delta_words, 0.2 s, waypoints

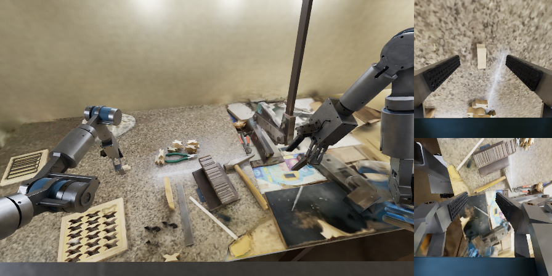R 265 479 387, -19 97 14, -1 -14 99, 59. L -415 775 583, -4 99 12, -37 -13 92, 91. Base. Camera 806, 0 71 71, 100 0 0

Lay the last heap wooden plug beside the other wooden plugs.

R right 0 tipaway 0 open 1 L right 1 down 6 near 3 tipaway 0 close 1 B500500500
